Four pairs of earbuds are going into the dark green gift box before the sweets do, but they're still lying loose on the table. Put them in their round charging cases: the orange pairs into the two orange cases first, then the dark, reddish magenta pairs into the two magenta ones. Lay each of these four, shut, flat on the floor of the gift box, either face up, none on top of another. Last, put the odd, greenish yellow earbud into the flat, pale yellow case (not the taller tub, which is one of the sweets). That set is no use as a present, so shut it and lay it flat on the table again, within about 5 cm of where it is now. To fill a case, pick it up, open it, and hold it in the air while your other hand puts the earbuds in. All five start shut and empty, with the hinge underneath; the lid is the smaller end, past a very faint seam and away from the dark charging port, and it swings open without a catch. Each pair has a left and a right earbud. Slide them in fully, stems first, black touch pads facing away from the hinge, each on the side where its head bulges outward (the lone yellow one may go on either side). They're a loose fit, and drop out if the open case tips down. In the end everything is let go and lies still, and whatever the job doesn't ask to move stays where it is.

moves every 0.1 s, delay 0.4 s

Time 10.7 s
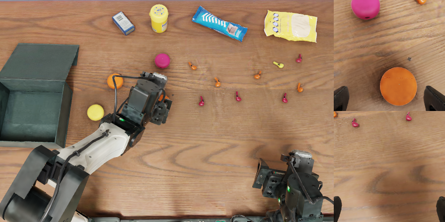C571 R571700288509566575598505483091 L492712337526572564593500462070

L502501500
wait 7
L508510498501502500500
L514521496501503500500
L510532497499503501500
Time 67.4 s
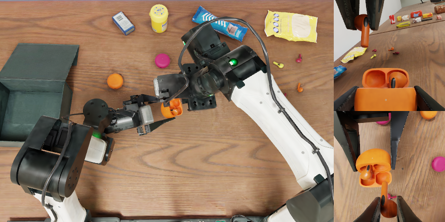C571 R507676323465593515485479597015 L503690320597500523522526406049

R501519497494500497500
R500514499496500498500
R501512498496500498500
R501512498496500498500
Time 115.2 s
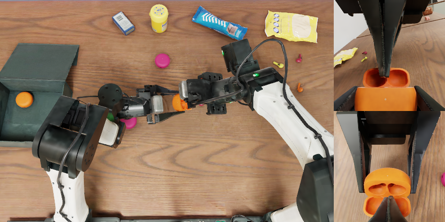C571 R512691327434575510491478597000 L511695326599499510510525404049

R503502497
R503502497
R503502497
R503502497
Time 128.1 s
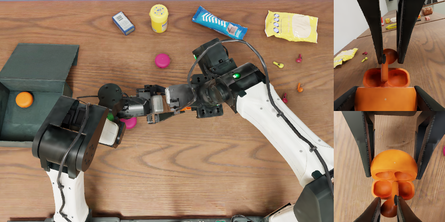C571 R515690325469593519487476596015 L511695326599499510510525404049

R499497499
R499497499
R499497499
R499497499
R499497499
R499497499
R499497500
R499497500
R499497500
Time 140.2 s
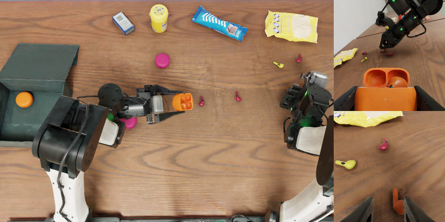C571 R600716350529551581594501466029 L511695326600499510510525404049

R501503498
R501503498
R501503498
R500503499
R500502499
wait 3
R504508498
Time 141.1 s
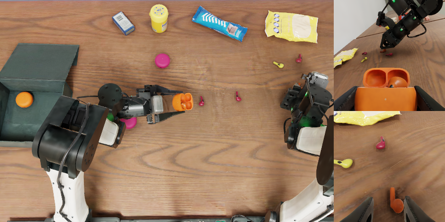C571 R601717349530551581594501465029 L511695326600499510510525404049

R508515497501500499500
R508518501
R504517506
R500509509
R501501512502498499500
R500500511502498499500
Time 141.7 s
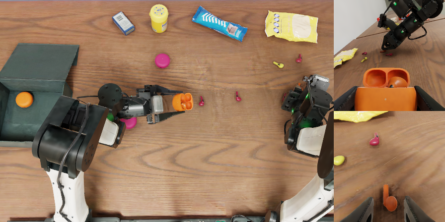C571 R603719349531551580593501463029 L511695326600499510510525404049

R500499509501497499500
R499499507
R499499507
R499499507
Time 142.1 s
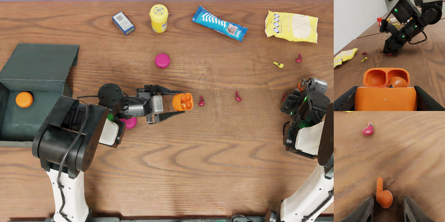C571 R604724348532552579592501462029 L511695326600499510510525404049

R499499507
R499499507
R499499507
R499499507
R499499505
R499499503
R499499503
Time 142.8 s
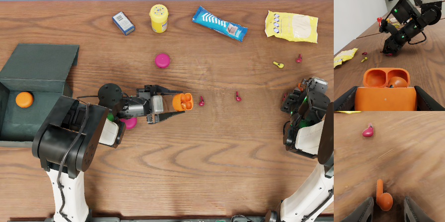C571 R605724349532551580593501462029 L511695326600499510510525404049

R499499503
R499499503
R499499503
R499500503
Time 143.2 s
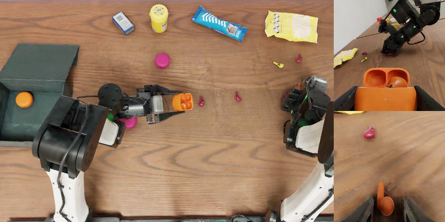C571 R605724350531551580593500463029 L511695326600499510510525404049

R499500502
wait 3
R499500501501500500495
R499500501501500500495
R499500500500500500491
R500500500500500500491
R500500500500501500491
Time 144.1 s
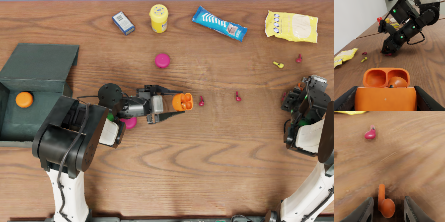C571 R604724350531551580593500464029 L511695326600499510510525404049

R501500499500501500492
R501500499500502500493
R501500499500502500494
R501500499500502500495
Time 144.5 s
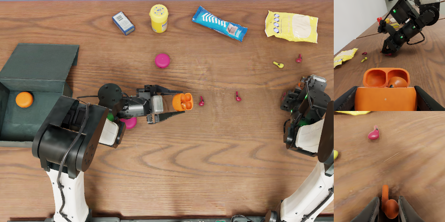C571 R604724351529551581594501465017 L511695326600499510510525404049

R501500499500501499495
R494480498501501499506
R486461497503501499500
R472438500501495503500
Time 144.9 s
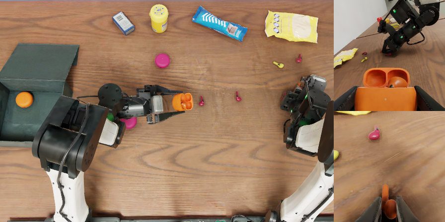C571 R604724351529551581594501466014 L511695326600499510510525404049

R459421505500487507500
R451421505498481511500
R445425506497477514500
R437439499492474515500
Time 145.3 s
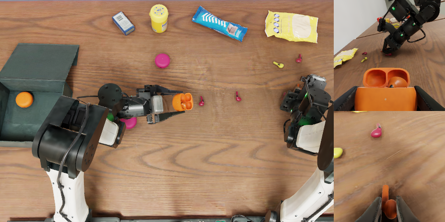C571 R601722349528556578594501466014 L511695326600499510510525404049

R433447496490472515500
R431453496488471514500
R432459496487471514500
R431461496486472513500
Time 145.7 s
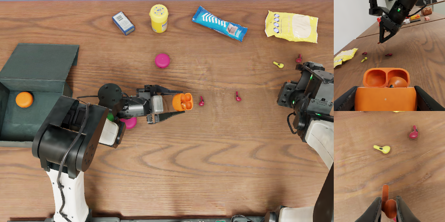C571 R587706345507572569598509481014 L511695326600499510510525404049

R432467494484472512500
R431469492483472511500
R432468493483472510500
R431470492483473509500
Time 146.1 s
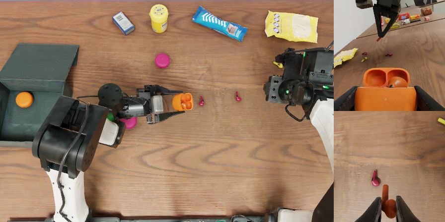C571 R566696339477586545597524503014 L511695326600499510510525404049

R431473492482473509500
R429476491485477508500
R427480493488480507500
R443486496494488506500
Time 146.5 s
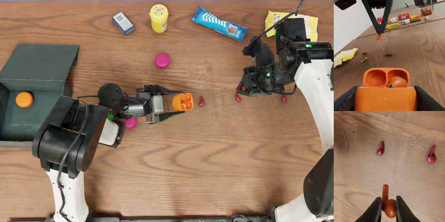C571 R544689334460591508590538521014 L511695326600499510510525404049

R460492502499494505500
R481500497498499503500
R494505493495501501500
R497504492495502501500
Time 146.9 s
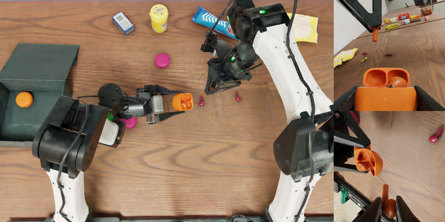C571 R525683330458588478582547531014 L511695326600499510510525404049

R498504493496501501500
R497503494497501501500
R497502495497501501500
R497501495
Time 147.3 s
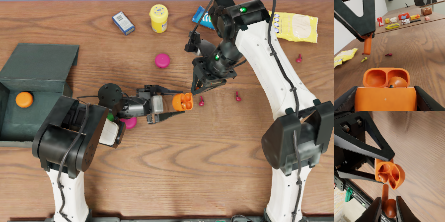C571 R516683329457586474579550535014 L511695326600499510510525404049

R497501496
R497501496
R497501496
R497500496
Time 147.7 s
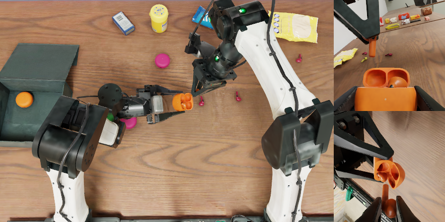C571 R516684329457586473579550534014 L511695326600499510510525404049

R497500496
R498500496
R498501496
R498501496
R498501496
R498500496
R498500496
R498500497
R498500497
R498500497
R499500498
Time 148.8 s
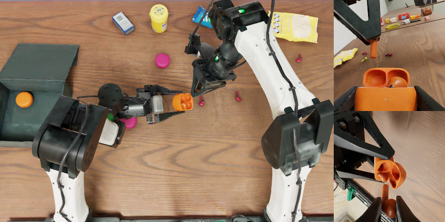C571 R516684328457586472579551533014 L511695326600499510510525404049

R499500498
R498500498
R498500498
R499499498
R499499498
R497502497500499502500
R496505497500498503500
R495507497500497504500
R493507499501496505500
R493508499502495505500
R493509498502494505500
R494506498501495504500
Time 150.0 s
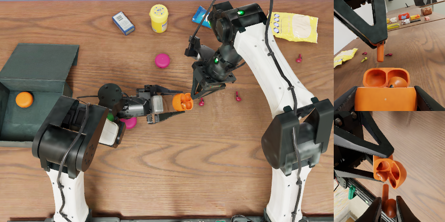C571 R516686327457585470580552532014 L511695326600499510510525404049

R495503499501496503500
R495501499502497502500
R496500500502498502500
R496500499502498502500
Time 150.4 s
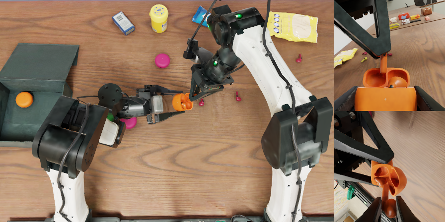C571 R515688327455584469577554534014 L511695326600499510510525404049

R496500499501498502500
R496499499501498502500
R496499500502498502500
R496499500502498502500
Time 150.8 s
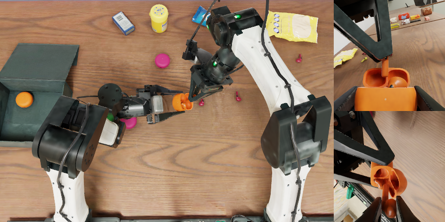C571 R515689327454583468576555535014 L511695326600499510510525404049

R497499500502498502500
R497499500502498502500
R497499500
R497499500
R497499500
R497499499
R498499499
R498498499
R499497499
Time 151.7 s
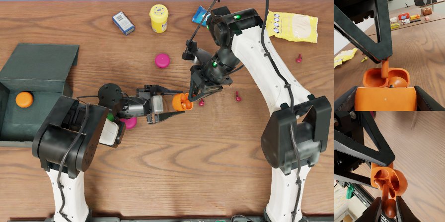C571 R515689327454583468575556536014 L511695326600499510510525404049

R499497500
R499497500
R499497500
R499497500
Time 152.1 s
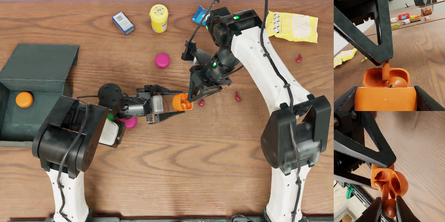C571 R514690327453582468574556536014 L511695326600499510510525404049

R499497500
R499497500
R499497500
R499498500
R500498500
R500498500
R500498500
R500498501
R499497501
R499497502
R498498503502500501500
R499498503
R499498502
R500497501
R500497501
R500498501
R500498501
R500498501
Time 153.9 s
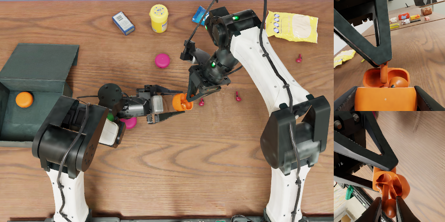C571 R513690327453582469574556537014 L511695326600499510510525404049

R500497501
R500497501
R500498501
R500498501
R500497501
R500498501
R500498501
R500497501
R500498501
R500498501
R500497501
R500498501
R500498501
R500498501
R500498501
R500498501
R500498501
R500498501
R498499501
R496501500501499501500
R494501500
R494501498
R496501498
R498501499
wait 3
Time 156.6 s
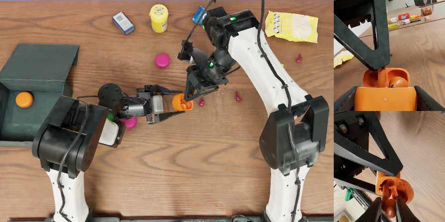C571 R512690327452582469573556539014 L511695326600499510510525404049

hold
hold
hold
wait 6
R500501499500499501500
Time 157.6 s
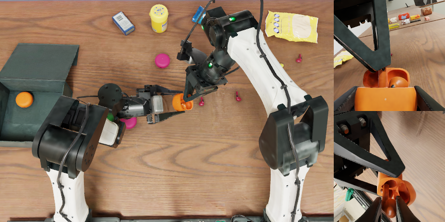C571 R511690327452582469573557539014 L511695326600499510510525404049

R499502498
R499502497499499502500
R499502496
R499501497
R500501498
hold
R500501498
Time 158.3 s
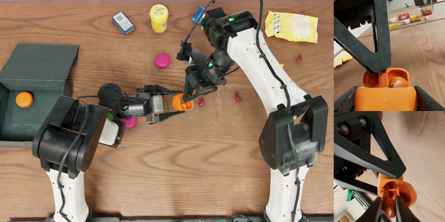C571 R511690327452582469572557539014 L511695326600499510510525404049

R500501498
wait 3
R499500499
hold
hold
R499500499500499501500
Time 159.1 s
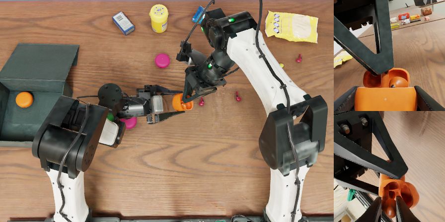C571 R511690327451581468572558538014 L511695326600499510510525404049

R498501499
R497502499
R497503499500499501500
R498504500
R498504500501499501500
R499505501
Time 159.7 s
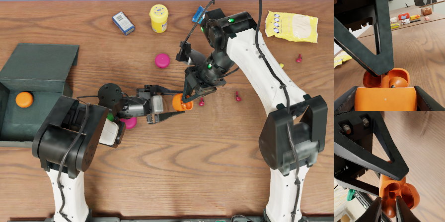C571 R510690327451581468571559539014 L511695326600499510510525404049

R499504501
R500502500
hold
hold
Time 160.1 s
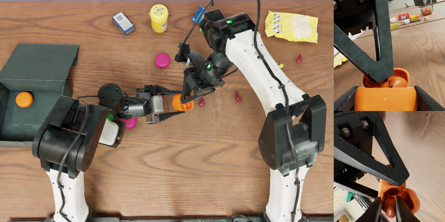C571 R510691327450581469570559540014 L511695326600499510509525404049

hold
hold
R501501500500500500514
R501501500500500500505
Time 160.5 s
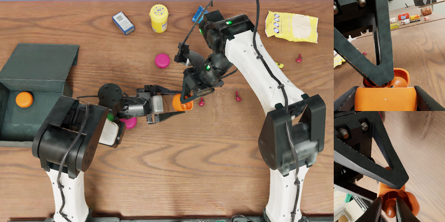C571 R509692327450581469570559541014 L511695326600499510509525404049

hold
R503503501
R502502501
R502501501
R502501501
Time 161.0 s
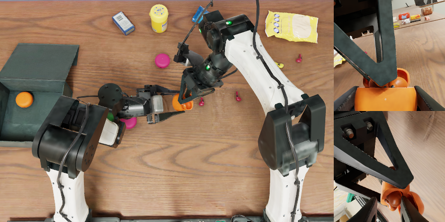C571 R509692327449580469569560540023 L511695326599499510510525404049

R502501501
R502501501
R501491508503501500500
R499480514506501501500
R504470514507500502500
R509464510507501501500
R512474504508497500500
R514481503511495498500
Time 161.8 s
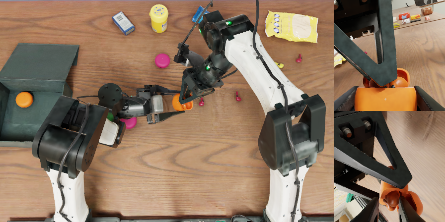C571 R509691327449580469569560541019 L511695326599499510510525404049

R517488500517489496495
R519494496521484495495
R518498496524481495492
R517500498526479495493
